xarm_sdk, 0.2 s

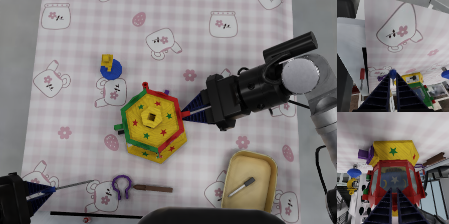R 340 -17 113, -17 75 -64, -97 -22 0, 11. L 163 295 66, 27 -43 -86, 95 24 18, 13. Camera 162 15 968, 21 1 -98, 3 -100 0
right.set_servo_cartesian([340.0, -17.1, 113.0, 179.8, 50.1, -77.3])
right.set_gripper_position(90)
left.set_servo_cartesian([163.4, 294.9, 65.9, 167.9, 28.6, 98.0])
left.set_gripper_position(104)

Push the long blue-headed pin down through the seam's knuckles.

right.set_servo_cartesian([340.1, -17.4, 113.0, 179.8, 50.1, -77.3])
right.set_gripper_position(0)
left.set_servo_cartesian([177.8, 282.8, 88.7, 161.7, 27.8, 87.1])
left.set_gripper_position(0)
